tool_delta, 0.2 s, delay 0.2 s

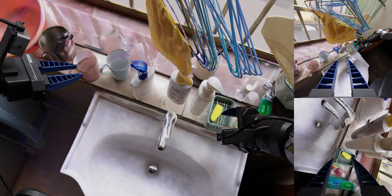R 244 743 176, -36 87 34, -7 -39 92, 61. L -166 506 239, 82 47 33, 51 -34 -79, 31. Camera 859, 0 94 33, 100 0 0

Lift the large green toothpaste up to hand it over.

R469501496512487469499 L500500500500500500501
